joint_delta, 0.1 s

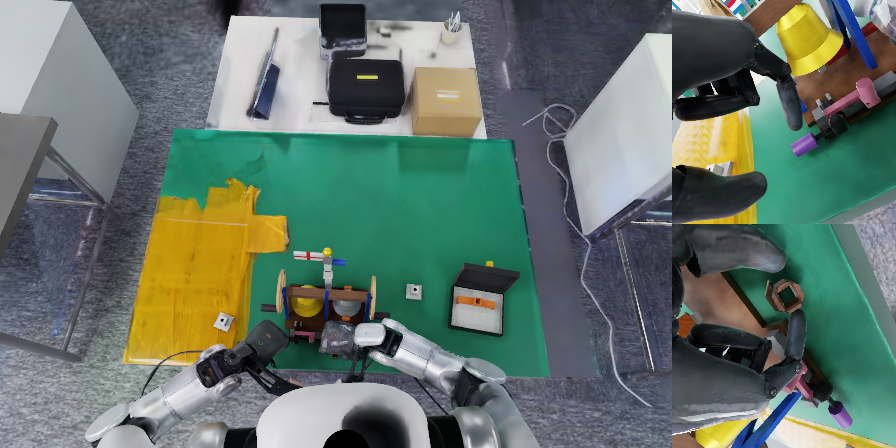R joints -36 -8 73 -69 65 19 -20, 276 1 12, 2 3 -100, 27 96 4, 32, tips 72 131 68, 40 134 143, 26 99 68, 2 107 71, -20 113 68. L joints -20 37 -55 -114 -46 -38 14, 268 159 90, 0 0 -100, -57 82 0, 40, tips 54 -122 96, 5 -137 150, -8 -97 68, -29 -99 69, -49 -98 67. Camera 79 14 1326, 41 -2 -91, -3 -100 1

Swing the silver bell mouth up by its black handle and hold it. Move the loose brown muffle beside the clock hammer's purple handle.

R499492497475497518503505t499500499i500500500 L500500500500500500500499t500500501i500500500
